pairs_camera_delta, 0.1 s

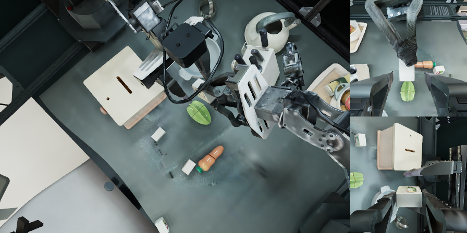R 62 -41 463, -65 -29 70, -47 -57 -67, 36. L 43 -57 486, 57 63 54, -70 71 -9, 50. Camera 713, 0 -13 -99

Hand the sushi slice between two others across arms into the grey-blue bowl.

R: position x=+0 y=-1 z=-1 rotation rx=+0.2 ry=+0.0 rz=+0.1 grip=-36 | L: position x=+3 y=+3 z=-3 rotation rx=-1.1 ry=+0.5 rz=-0.1 grip=-42
